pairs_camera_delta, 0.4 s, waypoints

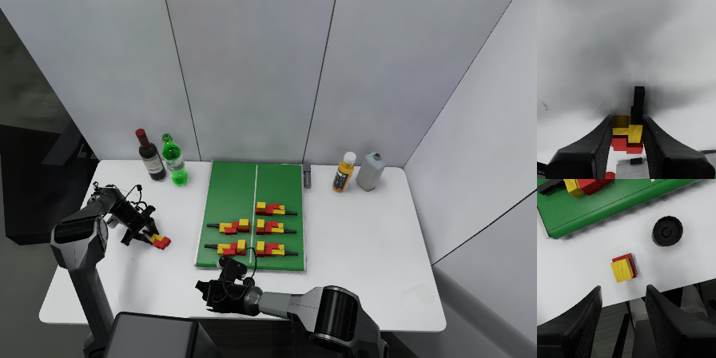R -126 323 907, -11 31 94, 92 40 -2, 44. L -390 193 1081, 36 66 66, 43 -74 51, 32. Camera 1027, 3 -57 -82

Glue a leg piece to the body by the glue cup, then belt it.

R: position x=-6 y=-4 z=-4 rotation rx=+15.3 ry=+1.6 rz=-21.1 grip=+1 | L: rotation rx=-0.1 ry=+0.0 rz=+0.1 grip=-32
